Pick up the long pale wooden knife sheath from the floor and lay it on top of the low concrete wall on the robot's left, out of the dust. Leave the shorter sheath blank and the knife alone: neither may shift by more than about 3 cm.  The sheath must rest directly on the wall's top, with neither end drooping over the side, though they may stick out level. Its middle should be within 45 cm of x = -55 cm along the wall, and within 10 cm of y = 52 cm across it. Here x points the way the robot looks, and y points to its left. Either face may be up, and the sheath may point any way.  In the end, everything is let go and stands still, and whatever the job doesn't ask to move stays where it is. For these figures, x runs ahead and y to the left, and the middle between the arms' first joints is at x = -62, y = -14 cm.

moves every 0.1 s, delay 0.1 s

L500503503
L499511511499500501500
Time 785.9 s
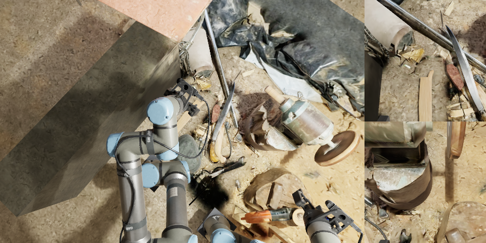C581 R622718211532586540575503434087 L506725310530588536578498437088

L498524523497500501500
L497539533496499502500
L496554541495499503500
L497568544494499504500
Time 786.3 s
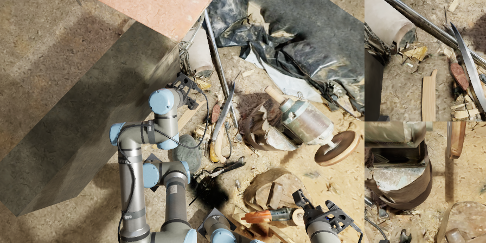C581 R622718211532586540575503434087 L505734319529590533578498438088

L498581544493500504500
L500593540492500504500
L500603533492500505500
L501611524492499506500
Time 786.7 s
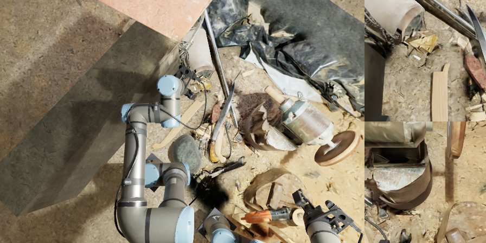C581 R622718211532586540575503434087 L504765334524594525579496438088

L502615512492499507500
L502615499492500507500
L501613486492500507500
L500607475492500507500
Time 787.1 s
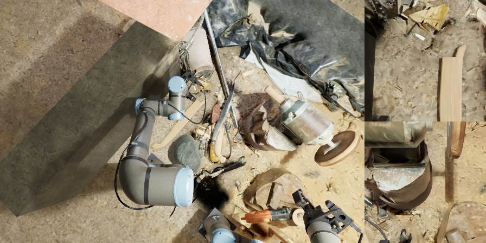C581 R622718211532586540575503434087 L505806338516598515579497439088

L499599466493500507500
L497588460493501506500
L496577457494501506500
L495564457495500506500
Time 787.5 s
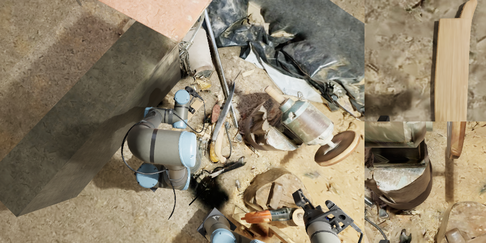C581 R622718211532586540575503434087 L504841326508600506579498439088

L495552459496500505500
L494539464496500504500
L495528473497501503500
L497516483
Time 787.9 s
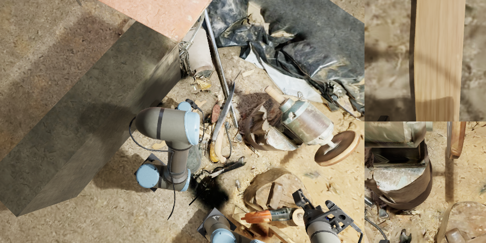C581 R622718211532586540575503434087 L502860312502600501579499439088

L499507493
L500502498
hold
hold
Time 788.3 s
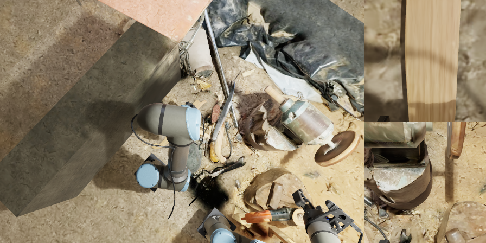C581 R622718211532586540575503434087 L502862309500600500579500438088

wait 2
L499505501
L498510502
L498513503
L498513502500499501500
L499513501
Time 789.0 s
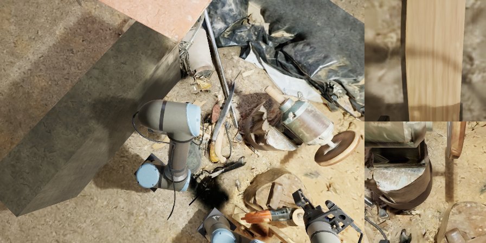C581 R622718211532586540575503434087 L501866309500600500579500439088

L499514501
L500513501
L500512500
L500509500
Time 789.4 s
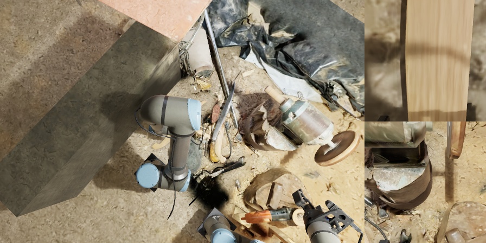C581 R622718211532586540575503434087 L501871310500600500579500439088

L500508500
L500505501
L500504500
L500502500500500500460
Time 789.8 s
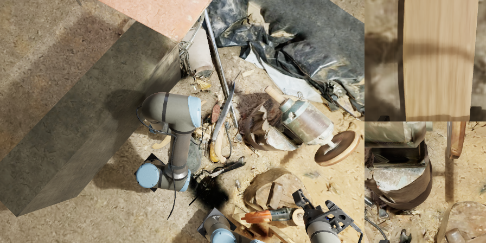C581 R622718211532586540575503434087 L501873309500600500579500439088

L500501500500500500460
L500500500500500500460
L500500500500500500460
L500500500500500500460
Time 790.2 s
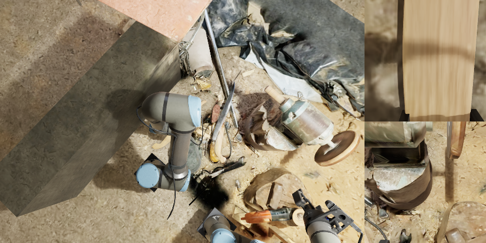C581 R622718211532586540575503434087 L501874309499600500579500439052

L500500500500500500460
L500500500500500500460
L500500500500500500460
hold
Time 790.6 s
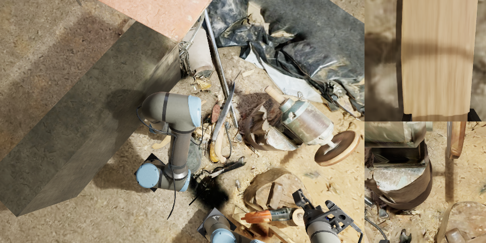C581 R622718211532586540575503434087 L501874309499600500579500439050

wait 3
L500489500
L499479500
L498460500
L497450499
L495440499
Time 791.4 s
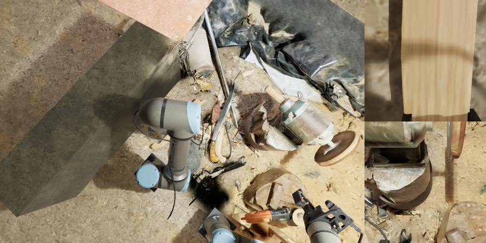C581 R622718211532586540575503434087 L501865309499600500579500439050

L493438499
L491437499
L491437498500499500490
L489437497
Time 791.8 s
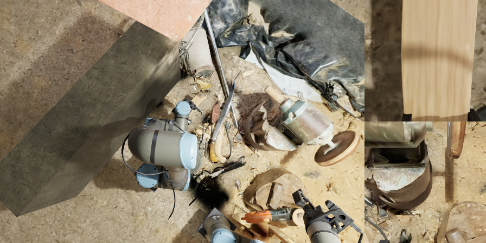C581 R622718211532586540575503434087 L498842309499600500579500439050

L488437499
L486437499500499500490
L486438499
L485438498
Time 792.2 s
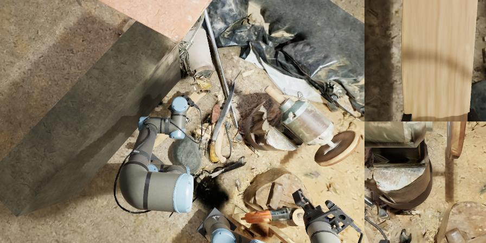C581 R622718211532586540575503434087 L495822308499600499580500440050

L485438498501499500490
L483438498
L482439499
L480440499500499500490
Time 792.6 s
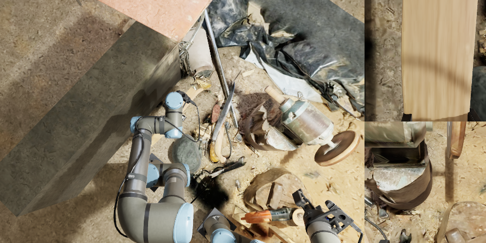C581 R622718211532586540575503434087 L488797307500600500581500441050

L479440499
L476440500
L475441501
L472442502
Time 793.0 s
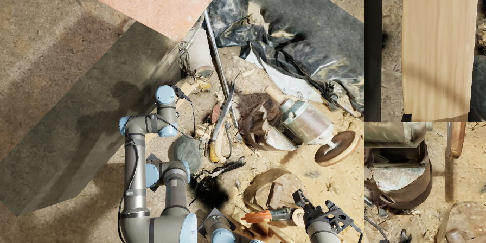C581 R622718211532586540575503434087 L480775306500600499581500442050

L471443503500499500490
L467446505
L466447506
L463449508
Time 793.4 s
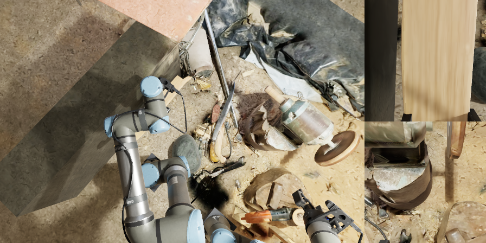C581 R622718211532586540575503434087 L471757308500600499582500443050

L462450509
L460453511
L459454511
L463460510
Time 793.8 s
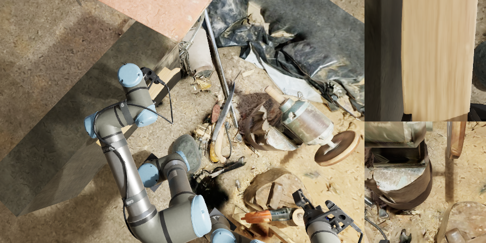C581 R622718211532586540575503434087 L455737311500600499582500443050

L468466509
L482482505
L493493502
hold
